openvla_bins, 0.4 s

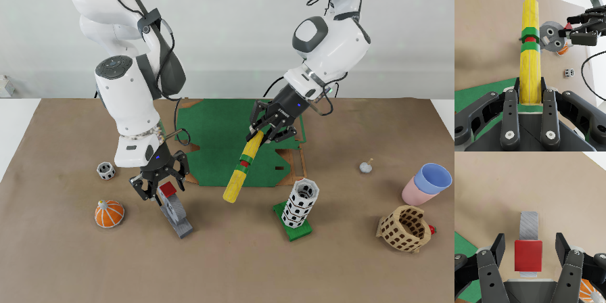R -142 108 759, 19 77 61, -79 49 -37, 64. L 70 -29 783, -63 67 39, -77 -50 -40, 31. Camera 878, 2 -58 -81

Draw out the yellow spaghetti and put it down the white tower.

117 107 110 131 119 124 193 157 94 77 196 58 95 0
